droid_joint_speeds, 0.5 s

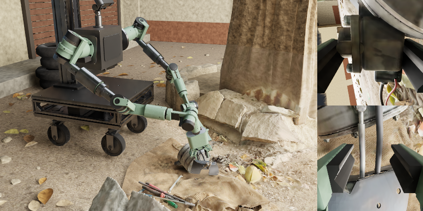R joints 151 -74 -106 -27 57 79 -117, 651 -230 147, 9 43 -90, 85 43 29, 41. L joints 32 95 22 -25 85 26 -91, 654 -87 151, 64 -69 -32, -19 27 -94, 58. Camera 941 -1674 962, -32 88 -34, 94 34 0

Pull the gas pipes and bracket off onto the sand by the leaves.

[0.03, -0.06, 0.13, 0.16, -0.13, -0.04, -0.10, 1.00, 0.00, 0.00, 0.01, 0.00, 0.00, 0.00, 0.00, 0.50]
